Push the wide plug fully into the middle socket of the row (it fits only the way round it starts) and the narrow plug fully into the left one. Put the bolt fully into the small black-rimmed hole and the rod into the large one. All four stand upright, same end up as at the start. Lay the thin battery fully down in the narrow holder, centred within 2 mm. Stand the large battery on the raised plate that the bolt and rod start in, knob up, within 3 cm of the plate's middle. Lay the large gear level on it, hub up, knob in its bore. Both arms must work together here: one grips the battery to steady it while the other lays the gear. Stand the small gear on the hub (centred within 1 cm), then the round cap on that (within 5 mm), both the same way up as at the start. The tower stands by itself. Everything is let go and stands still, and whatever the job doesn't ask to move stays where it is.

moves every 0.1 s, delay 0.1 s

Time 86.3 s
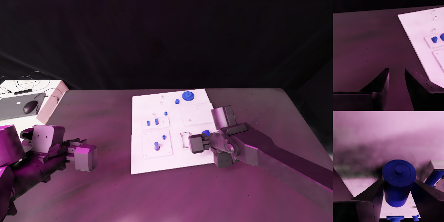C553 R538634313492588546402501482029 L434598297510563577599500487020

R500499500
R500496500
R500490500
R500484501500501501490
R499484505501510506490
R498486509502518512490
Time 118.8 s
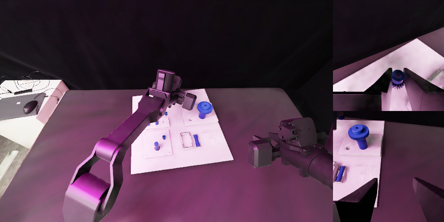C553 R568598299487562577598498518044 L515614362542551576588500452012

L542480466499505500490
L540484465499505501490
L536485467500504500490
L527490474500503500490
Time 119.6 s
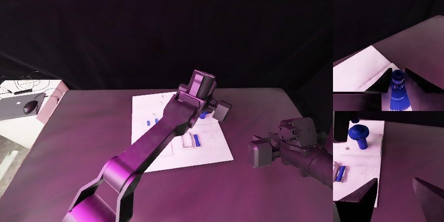C553 R568598299487562577598498518044 L539604342549551570582500443012

L500506500
L500504500
hold
hold
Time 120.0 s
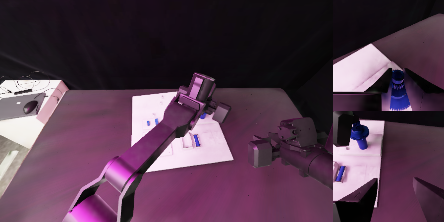C553 R568598299487562577598498518044 L539605342549552571582500443012

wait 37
L500502500
L499502501
L500504500
L500505500
L500504500
L500502500
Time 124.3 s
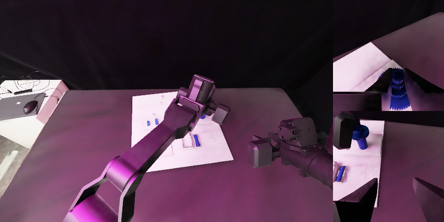C553 R568598299487562577598498518044 L539607342549552571582500443012

hold
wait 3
L500500500500500500515
L500500500500500500515
L500500500500500500514
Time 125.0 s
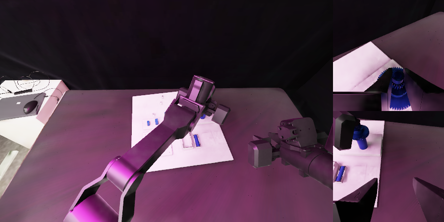C553 R568598299487562577598498518044 L539608342549552570582500443021

hold
hold
hold
hold
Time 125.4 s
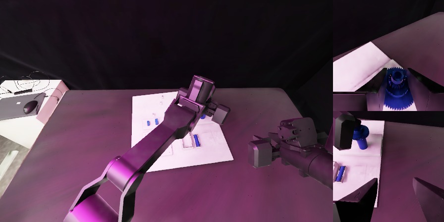C553 R568598299487562577598498518044 L539607342549552571582500443025

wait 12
L499499499
L498497498
L496491495
L495484492
R499500502499500500490 L485480492500499500500
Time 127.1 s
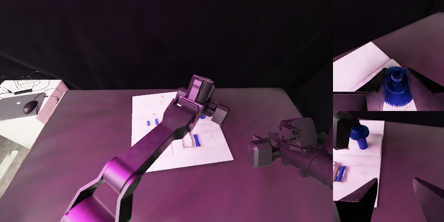C553 R568598299487562577598498518044 L538605341549552571582500443025

R498499504499500500490 L476479494
R493497512499498501500 L459482500499496501500
R489497519498497501500 L448486503499495502500
R479498531497496500500 L441489502498494502500
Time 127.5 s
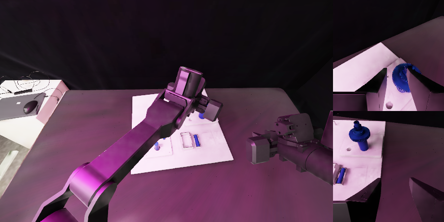C553 R566597302486563576598499520035 L526598339546552572585500447025

R472498539496495500500 L438490500498494502500
R463500544496495500500 L438491495498493502500
R458503545495494500500 L439492492498493502500
R453508543495494500500 L439494488498493501500
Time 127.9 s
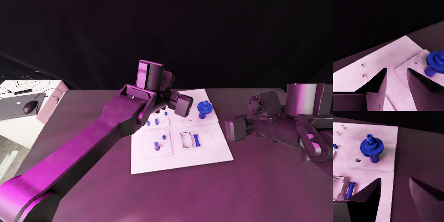C553 R554598318480567571596500527035 L501593339537555575589501455025

R452510540496495499500 L440495485498494501500
R449515535496495499500 L440498480498494501500
R447516532496495499500 L442498477499493501500
R445520527497494499500 L444501473498493501500
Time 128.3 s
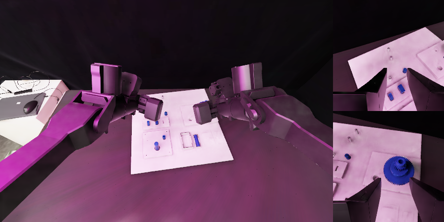C553 R534603333476572565594501534035 L477591332529558576593501464025

R445522524497495498500 L445502471498493501500
R444525518497495498500 L447504467498493501500
R445525515497495498500 L449507464498492501500
R453524509497496498500 L455510461498492501500
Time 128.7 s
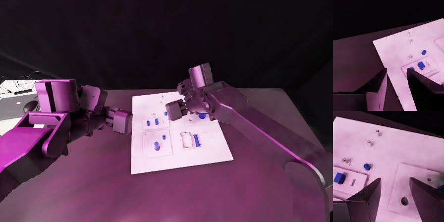C553 R512612341473575560591500541035 L455592319521560577596501474025

R459523505498497498500 L458511460498493500500
R476520503 L465511464498494500500
R487518502499499500500 L472512467498495500500
R496512501 L482509475499496500500
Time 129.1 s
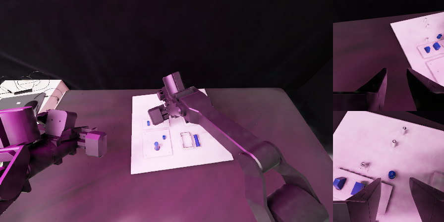C553 R497621343472577557589499545035 L439595304513562577599500483025

R499508501 L487507482499497500500
R500504500 L493503490
L497502495
L499500498
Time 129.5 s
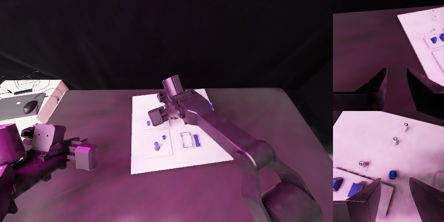C553 R497624343472578557589499545035 L435598298510563577599500487025

hold
hold
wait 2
R498502501
R499503502
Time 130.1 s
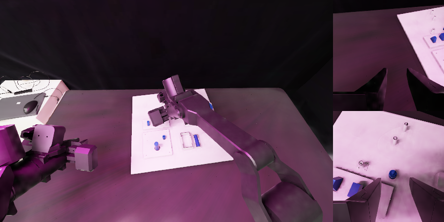C553 R497624343472578557589499545035 L435598297510563577599500487025

R497508505
R496512507
R495515508
R495514508
